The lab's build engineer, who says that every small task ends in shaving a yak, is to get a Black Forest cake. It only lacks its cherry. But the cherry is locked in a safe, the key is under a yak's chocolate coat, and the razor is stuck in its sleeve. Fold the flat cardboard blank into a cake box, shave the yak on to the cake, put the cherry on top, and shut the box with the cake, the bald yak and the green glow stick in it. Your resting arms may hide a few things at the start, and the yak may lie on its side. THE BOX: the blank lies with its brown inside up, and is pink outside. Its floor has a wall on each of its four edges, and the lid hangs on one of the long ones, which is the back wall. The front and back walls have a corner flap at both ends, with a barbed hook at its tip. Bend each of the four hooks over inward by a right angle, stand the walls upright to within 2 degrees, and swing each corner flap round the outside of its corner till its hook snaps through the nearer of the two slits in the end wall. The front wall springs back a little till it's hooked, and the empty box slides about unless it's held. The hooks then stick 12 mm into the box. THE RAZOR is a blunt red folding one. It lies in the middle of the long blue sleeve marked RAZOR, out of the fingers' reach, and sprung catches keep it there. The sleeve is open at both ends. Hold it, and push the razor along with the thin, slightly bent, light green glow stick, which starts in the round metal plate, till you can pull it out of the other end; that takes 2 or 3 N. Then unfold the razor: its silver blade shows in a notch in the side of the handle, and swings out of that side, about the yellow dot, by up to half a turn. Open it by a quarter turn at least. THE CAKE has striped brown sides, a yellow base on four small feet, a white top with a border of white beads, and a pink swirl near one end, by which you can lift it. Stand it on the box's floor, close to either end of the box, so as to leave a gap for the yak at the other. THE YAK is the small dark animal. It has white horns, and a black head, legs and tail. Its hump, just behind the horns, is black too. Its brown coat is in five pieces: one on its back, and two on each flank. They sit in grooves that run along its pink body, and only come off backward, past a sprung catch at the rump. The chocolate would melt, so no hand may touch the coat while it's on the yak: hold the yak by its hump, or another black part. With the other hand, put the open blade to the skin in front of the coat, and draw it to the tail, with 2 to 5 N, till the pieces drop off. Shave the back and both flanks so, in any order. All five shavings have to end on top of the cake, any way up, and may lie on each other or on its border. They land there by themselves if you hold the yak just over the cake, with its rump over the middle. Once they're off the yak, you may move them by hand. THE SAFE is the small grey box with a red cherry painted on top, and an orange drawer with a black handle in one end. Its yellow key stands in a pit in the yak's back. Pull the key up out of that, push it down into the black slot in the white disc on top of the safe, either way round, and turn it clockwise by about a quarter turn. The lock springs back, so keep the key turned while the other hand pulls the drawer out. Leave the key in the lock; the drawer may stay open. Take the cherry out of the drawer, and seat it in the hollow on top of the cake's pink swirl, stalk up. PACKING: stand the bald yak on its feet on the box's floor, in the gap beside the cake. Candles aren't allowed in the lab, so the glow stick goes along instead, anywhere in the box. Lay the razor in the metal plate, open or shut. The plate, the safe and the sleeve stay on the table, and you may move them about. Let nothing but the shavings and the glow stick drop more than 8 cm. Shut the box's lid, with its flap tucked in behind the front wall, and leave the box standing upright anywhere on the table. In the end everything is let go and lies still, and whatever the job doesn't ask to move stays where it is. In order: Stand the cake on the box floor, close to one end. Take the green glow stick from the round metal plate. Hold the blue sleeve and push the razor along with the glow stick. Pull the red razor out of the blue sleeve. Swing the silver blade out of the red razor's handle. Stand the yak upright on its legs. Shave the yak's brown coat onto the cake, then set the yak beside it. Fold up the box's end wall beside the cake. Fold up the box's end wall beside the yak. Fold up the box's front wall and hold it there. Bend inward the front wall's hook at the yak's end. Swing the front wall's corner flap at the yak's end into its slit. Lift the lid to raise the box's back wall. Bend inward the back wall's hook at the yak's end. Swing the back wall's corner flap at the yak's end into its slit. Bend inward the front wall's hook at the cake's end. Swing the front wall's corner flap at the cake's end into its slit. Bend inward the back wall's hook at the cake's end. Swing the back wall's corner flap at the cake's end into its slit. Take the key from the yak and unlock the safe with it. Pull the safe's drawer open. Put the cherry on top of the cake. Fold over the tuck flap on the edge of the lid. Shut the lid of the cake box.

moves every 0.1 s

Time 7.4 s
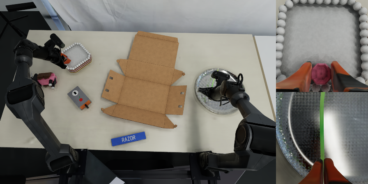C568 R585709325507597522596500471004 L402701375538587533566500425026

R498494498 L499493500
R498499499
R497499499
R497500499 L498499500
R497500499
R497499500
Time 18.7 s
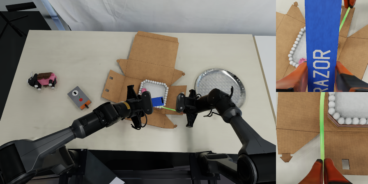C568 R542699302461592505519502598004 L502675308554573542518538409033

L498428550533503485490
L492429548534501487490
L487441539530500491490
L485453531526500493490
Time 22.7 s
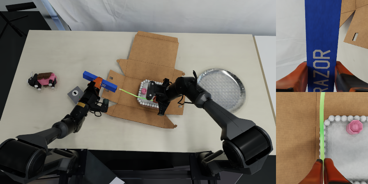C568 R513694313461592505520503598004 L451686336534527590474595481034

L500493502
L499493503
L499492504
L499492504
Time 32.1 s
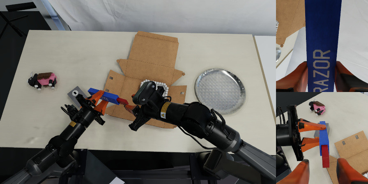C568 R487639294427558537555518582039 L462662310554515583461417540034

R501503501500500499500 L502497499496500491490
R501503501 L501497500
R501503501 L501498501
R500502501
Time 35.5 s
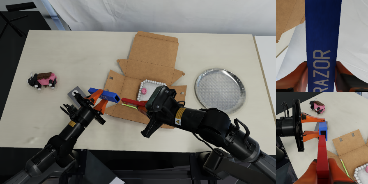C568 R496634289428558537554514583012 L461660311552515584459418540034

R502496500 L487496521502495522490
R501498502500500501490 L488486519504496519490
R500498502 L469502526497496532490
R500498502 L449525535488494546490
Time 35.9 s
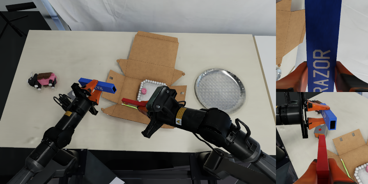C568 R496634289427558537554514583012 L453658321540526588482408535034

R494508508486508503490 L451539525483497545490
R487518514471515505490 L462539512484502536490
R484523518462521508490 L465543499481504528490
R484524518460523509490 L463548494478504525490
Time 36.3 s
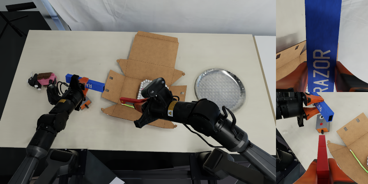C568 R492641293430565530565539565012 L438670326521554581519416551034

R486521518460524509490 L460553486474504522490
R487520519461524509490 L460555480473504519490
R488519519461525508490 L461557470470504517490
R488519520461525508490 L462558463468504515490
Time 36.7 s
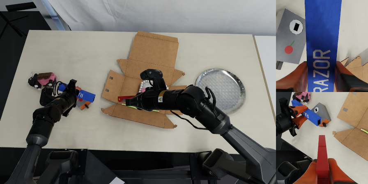C568 R488649299432570520573565521012 L424688321508579561536440572034

R489518520461526508490 L465558453466505511490
R490518521462526508490 L469556445465505508490
R491517522462526508490 L475551440464505504490
R492516522462527508490 L479545438465505502490
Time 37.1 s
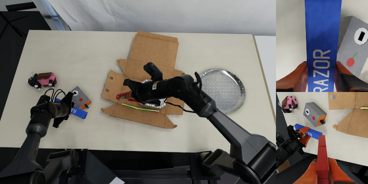C568 R485656306431571510566569470012 L413705306501596528543474587034

R493515523461527508490 L485541443469505499490
R493515523461527508490 L489540447472504498490
R495512520467522507490 L496537467483502498490
R496509517473519506490 L500534485493501498490
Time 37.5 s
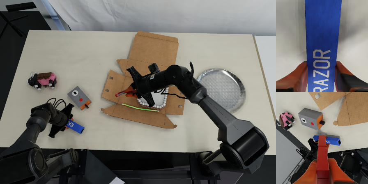C568 R483663312427569502547552428012 L409718293502600502545497589034

R498502511484511504490 L501521496
R499498506493506503490 L501510499
R501496503498502502490 L502503499500500500522
R501497502 L502503499500500500522
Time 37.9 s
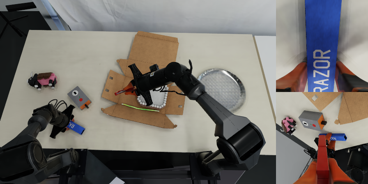C568 R482664314426567501541546421012 L409720293502600503546496589044

R502497502500501501490 L502480502501504501518
R502497502 L503456502501509502500
R502497502 L509453512505522505500
R502497501 L514462520508533508500
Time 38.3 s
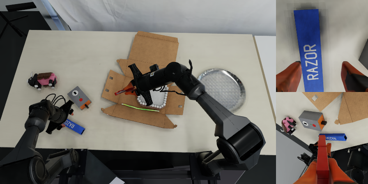C568 R482664314426567501541546421012 L410709298499600510557493582055

R502497501501501501490 L520471526511540510500
R501497501 L523473530513542511500
R501497500 L528473529513542511460
R501497500 L531472528514542511460
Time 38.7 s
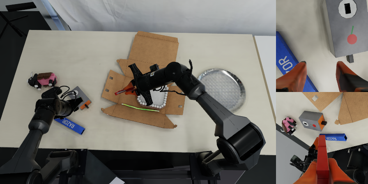C568 R482663315426567501541546421012 L418701307496597525589491545031

R501497500 L534471524514542511472
R501497500 L537470522514542511491
R502497500 L540468518515541511500
R502497500 L542466516516540511500
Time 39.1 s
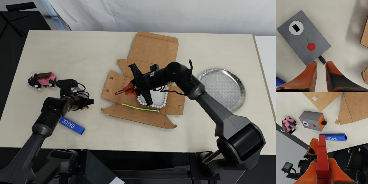C568 R482663315426567501541546421012 L430692314502591541600498499013

R501498500 L544465511516540511500
L546464508517540511500
L547463504518539511500
R501499500 L548462501518538510500
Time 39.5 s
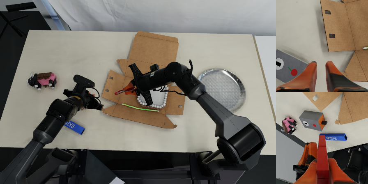C568 R482663314426567501541546421012 L445681317514583554589514456013

L549460496519538509500
L549459491520537509500
L548459486521537509500
L547458483521536508500
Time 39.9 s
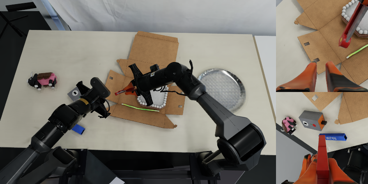C568 R483663314426567501541546421012 L461668314531573561561534428013

L539463483519530506500
L533468483516525505500
L518486488508513503500
L506500492501505502500
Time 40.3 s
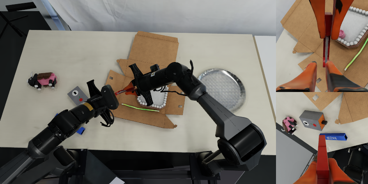C568 R483663314426567501540546421012 L471661310543566562540547421013

L500504496
L499504496
L499504496
L499504496
L499503497
L500503497
L500503497
L499503497
L499503497
L500503497
L500503497
L499503497
L499503497
L507510502
L515518507500500499500
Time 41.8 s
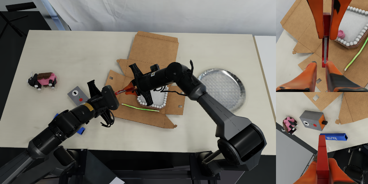C568 R483663314426567502540546421012 L472661310544565562540548422013

L519520511
L518520512500500498500
L515516511
L513512510
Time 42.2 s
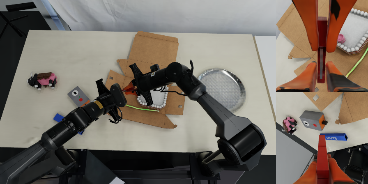C568 R483663314426567502540546421012 L477668315544565562540547422013

L508507506
L504503502
L501500499500499499495
L500498499500499499495
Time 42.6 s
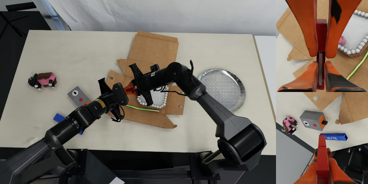C568 R483663314426567502540546421012 L478669316544565562541547422008

L500498499500499499495
L501498498500500499495
L496498493499500500500
L491499489498499500500
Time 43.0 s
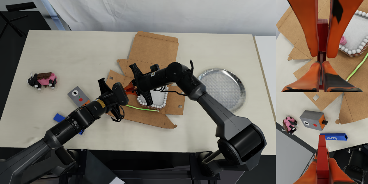C568 R482663314425567502540547421012 L478668316544565562541548422004

L486498486
R501502501 L482499484497499500509
R503503503 L479503484497499501500
R504504506 L476506484497499501500
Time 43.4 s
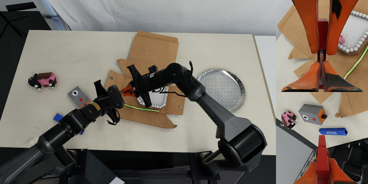C568 R481661312424565499540547421012 L475666313546563562541547422004

R506505508501502498490 L475508487498499501500
R507505510501503498490 L474511490498499501500
R507505508501502498490 L476516494498498502500
R505505506 L478518495498498502500
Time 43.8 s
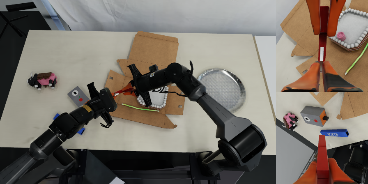C568 R481661313424565501539547421012 L470666311548560564542548423004

R505504505 L479521497497498503500
R505504503 L479524497496498503500
R505503502 L484522496496499504500
R505502500 L488519495495499504500
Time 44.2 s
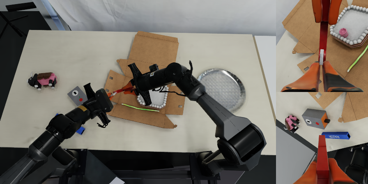C568 R481662315424565503539548421012 L467668312548559564543549424005

R505501500 L490517495495499504514
R504501499 L492515495495499504508
R502501497 L496496486496500503500
R499500494 L500475479497500502500
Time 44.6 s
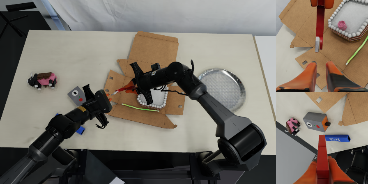C568 R483663316425566504538548421012 L465670310545563563541548422013

R499500494 L511467483497499502500
R499500494 L521469490497498502500
R499500493 L522476496498498501500
R499500493 L520482499498498501500
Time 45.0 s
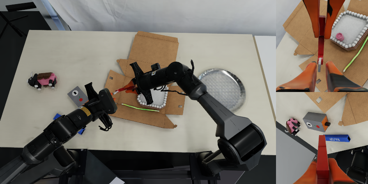C568 R483663316425566504538548421012 L471657307545563563541548422013

R499500494 L511492499
R499499494 L504497498499499500500
R499499493 L500502497
R499499494 L500504497
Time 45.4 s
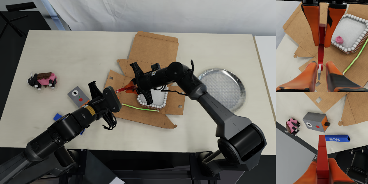C568 R483663316425566504538548421012 L474656307545564563541548422013

R499499494 L499503497
R499499494 L499504498
R499499494 L499504498
R499499494 L499504498
R498499494 L499504498
R498499494 L499504498
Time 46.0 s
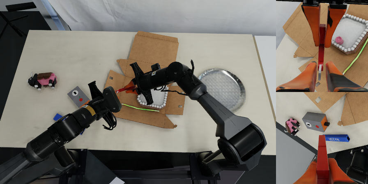C568 R483663316425566503538547421012 L474656307545564563541548422013

R499499496 L499503498
R498499496 L499503498
R498499496 L499502499
R498499496 L499502499
R498499496 L499502499
R498499496 L499502499
R498499496 L499502499
R499499497 L499501499
R499499498 L499501499
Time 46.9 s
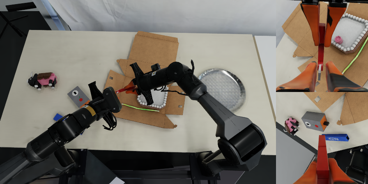C568 R483663315425566503539547421012 L474656307544564563541547422013

L499501499
L499501499
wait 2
L507509511498500501487
L515517523497500502487
L504518517
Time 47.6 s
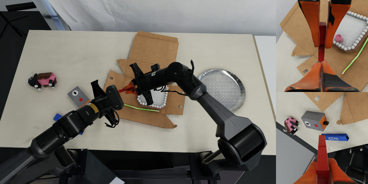C568 R483663315425566503539547421012 L475660310542567561540547421000

L492516506
L482513499
L478512497
L479515500
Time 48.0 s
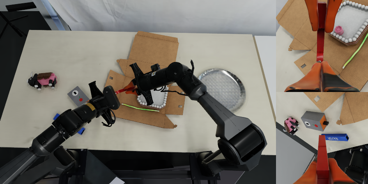C568 R483663315425566503539547421012 L470667310542568560540546421000

L482517502
L488520506501500500500
L492524509500500500500
L496522512
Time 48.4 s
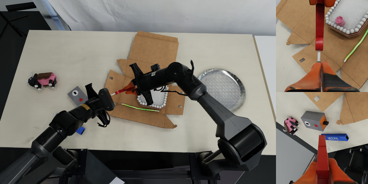C568 R483663315425566503539547421012 L465673312542568560539546420000

L499520514
L502516513
L503512512
L507509512
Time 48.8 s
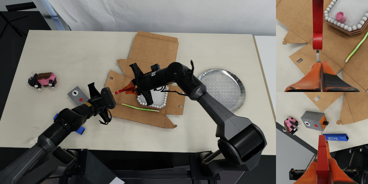C568 R483663315425567503539547421012 L466679315542569559538546420000

L510509513
L507506510
R498499498 L505500507
R497498496 L490482491
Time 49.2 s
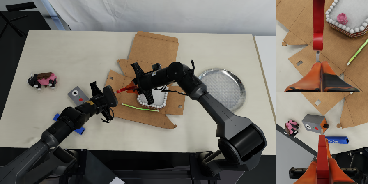C568 R484664316426567504539547421012 L467680317542568560539545420000

R497497496 L478464476502500499500
R497498497 L464471498499497506540
R501500502 L456480527496494512540
R503500505 L451490549494492515540
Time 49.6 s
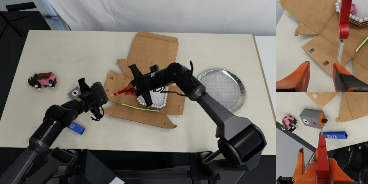C568 R482663314425566501540546421012 L455672319533572561539548421038

R503500505 L448498556493492515525
R503501505 L442503553492493513511
R503501505 L438506550491494512500
R503501505 L434507543491495510500
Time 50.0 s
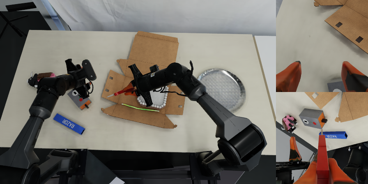C568 R482663314425566501540546421012 L436674338515582555538546420055

R503501506 L433509539491496508500
R503501505 L430512532491496507500
R503501505 L428513527491497506500
R503501505 L426515519491497504500
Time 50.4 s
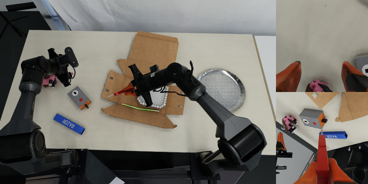C568 R482663314425566501540546421012 L412678350505589546539541418055

R503500505 L425517514491497503500
R503501506 L425519507492498501500
R503501505 L426520503492498500500
R503500505 L426522497492498499500
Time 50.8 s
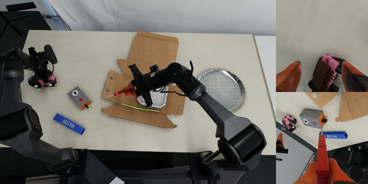C568 R482663314425566501540546421012 L386686353500593537541533415055

R503501505 L427522492493498499500
R503501505 L428524486493499498500
R503501505 L430524481494499497500
R503501505 L442521480495499496500
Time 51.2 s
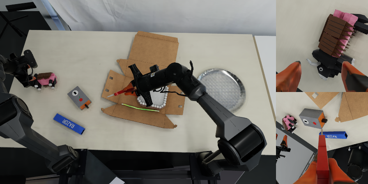C568 R482663314425566501540546421012 L361694349500596529545526414056

R503501505 L453518481496500496500
R503501505 L474509488499500498500
R503501505 L489501495500500500500
R503501504 L499497500
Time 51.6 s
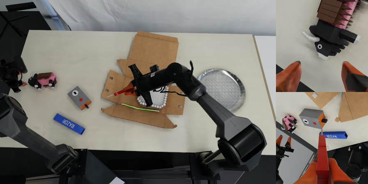C568 R482663314425566501540546421012 L351698345501596526546523414056

R502501504 L501497501
R502501503 L501497501
R502501503 L501497501
R502501503 L501497501
R502501503 L501497501
R501500502 L501497501
R501500502 L501497501
L501497501
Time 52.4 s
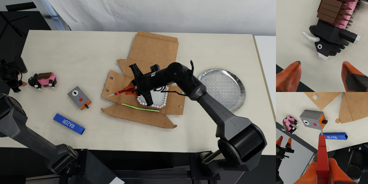C568 R483663314425566501540547421012 L351698345501596526546523414056

L500497501
L500497501
L500497501
L500497501
L501497501
L501497501
L503513505500500495500
L505528508498500490500
L504534511499500491500
L503535511500499494500
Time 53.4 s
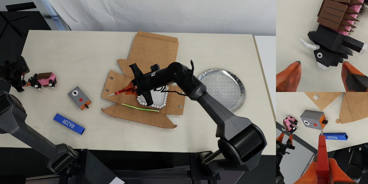C568 R483663314425566502540547421012 L352705347508596525548518414056

L503530508500500497500
L505528506
L506523503
L506517501
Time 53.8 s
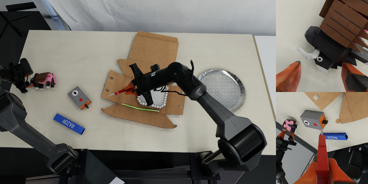C568 R483663314425566502540547421012 L352711349508596526548519414056

L504509500499500498460
L503504500499500499460
L502503500499500499460
L501502500499500499478
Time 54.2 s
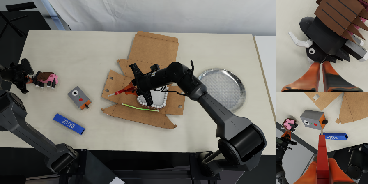C568 R483663314425566502540547421012 L353712349508596525547519414003

L500488500
L500476498499500500500
L501484498
L501496498
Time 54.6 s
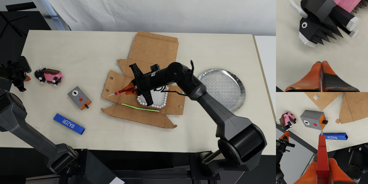C568 R483663314425566502540547421012 L352707349509596525548518414000

L501502498
L501502498
L501502498
L501502498
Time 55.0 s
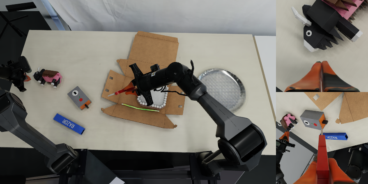C568 R483663314425566502540547421012 L353707349509596525548518414000

L501502498
L501501498
hold
hold
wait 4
